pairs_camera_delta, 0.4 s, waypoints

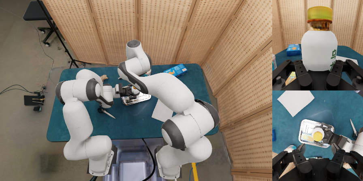R -9 -88 1039, 1 47 88, -87 45 -22, 68. L 21 3 1215, 99 -9 6, 10 87 -48, 33. Camera 1203, -1 -47 -88

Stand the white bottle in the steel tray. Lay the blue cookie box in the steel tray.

R: position x=+1 y=+0 z=+0 rotation rx=+0.0 ry=-0.2 rz=-0.2 grip=-1 | L: position x=+0 y=+3 z=+4 rotation rx=-0.3 ry=+0.0 rz=+0.0 grip=-33
